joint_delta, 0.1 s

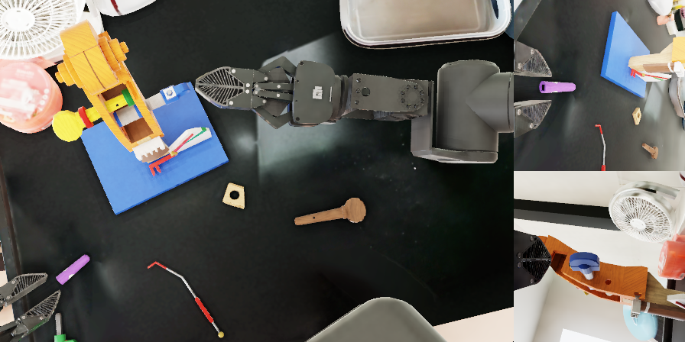R joints -51 -68 91 -113 135 37 3, 420 -45 244, 51 85 11, -84 52 -16, 0. L joints 21 63 -4 -92 28 -14 -61, 320 296 27, 20 -82 -54, -97 -24 1, 30. Camera 190 1 928, 16 -8 -98, -46 -89 0

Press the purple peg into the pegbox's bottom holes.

L489494490496493507505501
